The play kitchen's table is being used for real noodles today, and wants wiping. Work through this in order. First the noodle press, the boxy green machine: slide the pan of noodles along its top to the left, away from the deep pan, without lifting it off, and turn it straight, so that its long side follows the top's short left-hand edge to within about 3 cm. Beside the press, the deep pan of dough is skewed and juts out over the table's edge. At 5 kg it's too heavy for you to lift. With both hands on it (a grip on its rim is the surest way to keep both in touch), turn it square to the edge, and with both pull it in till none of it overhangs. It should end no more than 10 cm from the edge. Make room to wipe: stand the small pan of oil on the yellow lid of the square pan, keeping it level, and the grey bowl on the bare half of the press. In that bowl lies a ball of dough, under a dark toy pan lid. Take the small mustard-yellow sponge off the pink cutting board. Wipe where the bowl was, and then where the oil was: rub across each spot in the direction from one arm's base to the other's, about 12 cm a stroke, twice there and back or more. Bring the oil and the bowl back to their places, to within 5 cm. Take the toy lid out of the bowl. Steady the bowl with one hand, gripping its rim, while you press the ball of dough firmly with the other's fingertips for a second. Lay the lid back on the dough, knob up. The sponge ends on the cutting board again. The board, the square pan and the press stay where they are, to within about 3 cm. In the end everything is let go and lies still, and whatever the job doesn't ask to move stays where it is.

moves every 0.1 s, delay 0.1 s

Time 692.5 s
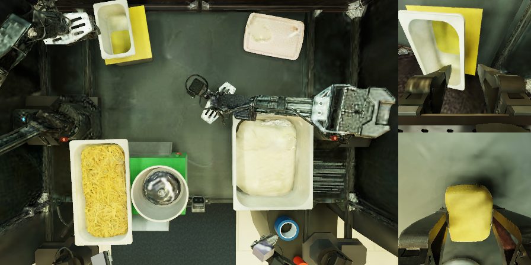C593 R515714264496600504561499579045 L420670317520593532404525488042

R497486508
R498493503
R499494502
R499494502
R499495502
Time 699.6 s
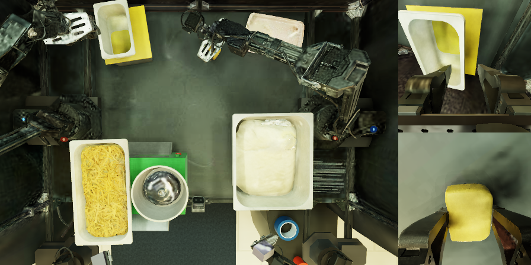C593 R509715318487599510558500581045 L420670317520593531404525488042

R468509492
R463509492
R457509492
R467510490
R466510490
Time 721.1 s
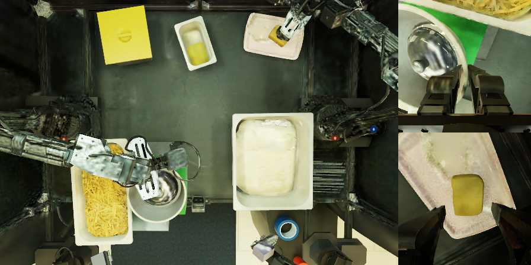C593 R576699328490599505561502579062 L462660214502598481475518595008

L503492498
L502495498
L502497499
hold
hold
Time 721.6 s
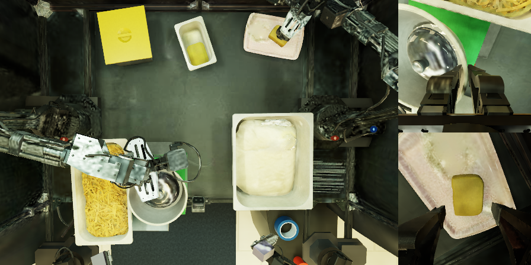C593 R576699328490599505561502579062 L463658214504598480475520595008

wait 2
L503490508500499500493
L507481516500497500493
L510482526500496500493
L512489530501496501493
L513497532501497501493
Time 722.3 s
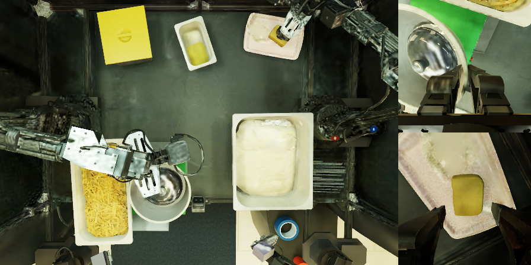C593 R576699328490599505561502579062 L466652221506598480470521593008

L513503531501497502493
L514509532500497502493
L514511531500497502493
L514513531500497502493
L515514530500498502493
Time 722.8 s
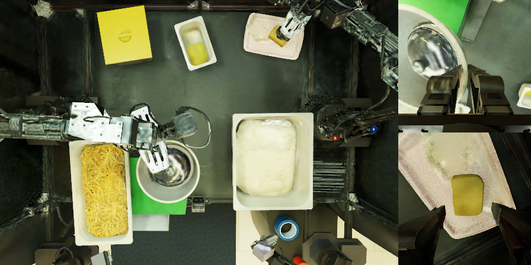C593 R576699328490599505561502579062 L472652235508598480465521591008

L514514530500498503493
L514515530500498503493
L514516531500497502493
L514517530500498502493
L514518530500497502493
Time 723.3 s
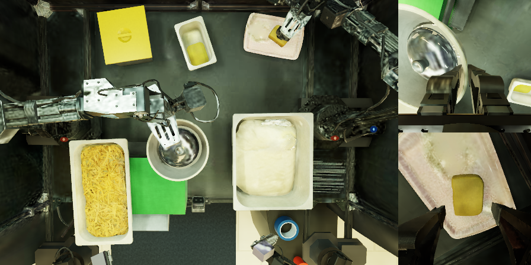C593 R576699328490599505561502579062 L477656248509598481461521590008

L513519529500498502493
L513520529500498502493
L513520529499498502493
L512522528499497502493
L512523527499497502493
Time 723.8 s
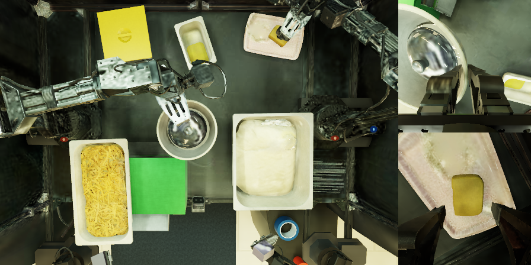C593 R576699328490599505561502579062 L483662261509598481457521588008

L512525526500497501493
L511527525
L511529523499498501493
L509531521499497502493
L508533517499497502493
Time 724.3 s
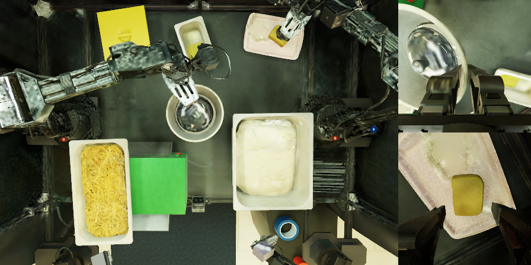C593 R576699328490599505561502579062 L488671272510598482452521585008

L506535514499498501493
L503540510499498502493
L500542507499498502493
L498544503499498503493
L497543502499498503493
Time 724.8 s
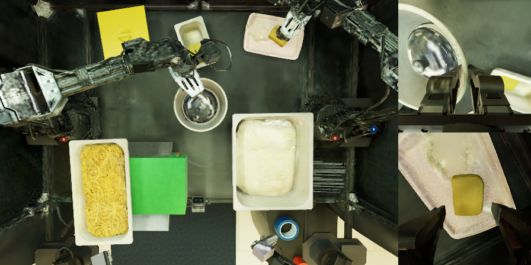C593 R576699328490599505561502579062 L491683277512598483449521583008

L496532501499499503493
L495529500
L495528500
L495529499499500503493
L494523499499500503493
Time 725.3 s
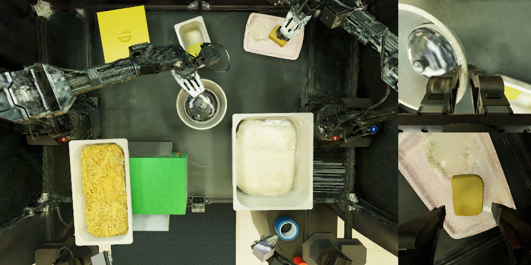C593 R576699328490599505561502579062 L491694278512598483447521582008

L494521499499501503493
L493520498499501503493
L493520498498501503493
L493519498498501503493
L494518498
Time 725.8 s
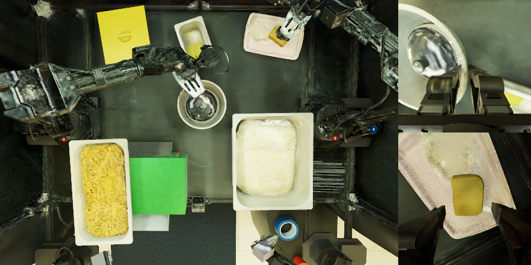C593 R576699328490599505561502579062 L491698278512598483447521582008

L493518498
L493518498
L493515498
L493512498499501503493
L493510498
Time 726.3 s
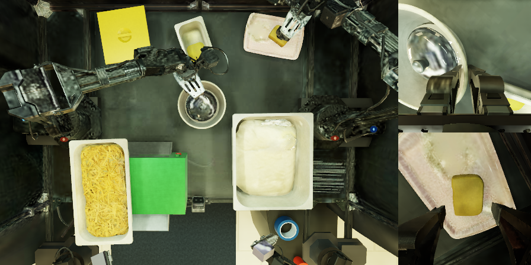C593 R576699328490599505561502579062 L491701278512598483447521582008

L493509498
L493509498
L493509498
L495507498
L496505499
L498503500
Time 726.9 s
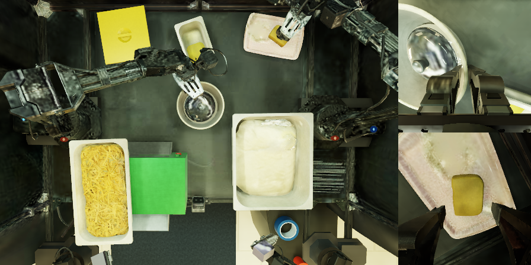C593 R576699328490599505561502579062 L490703277510598482447521582008

hold
hold
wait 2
L500499500500500500531
L499499500500500500531
L500498501501500500523
